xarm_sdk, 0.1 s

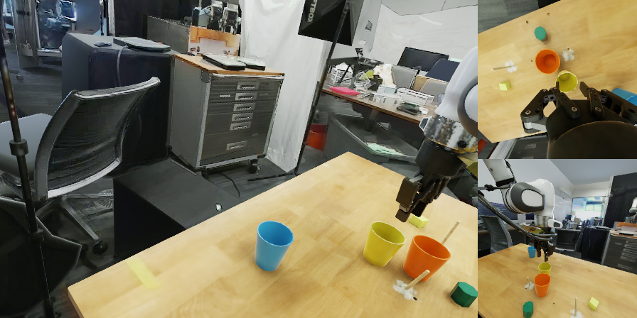R 543 -98 151, -1 0 -100, 10 100 0, 56. Camera 377 541 460, 69 -58 -44, -56 -81 18
arm.set_servo_cartesian([542.7, -98.4, 151.2, -179.9, -0.5, 174.5])
arm.set_gripper_position(540)

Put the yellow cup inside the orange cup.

arm.set_servo_cartesian([560.5, -98.1, 132.2, -179.7, 0.2, 174.9])
arm.set_gripper_position(847)
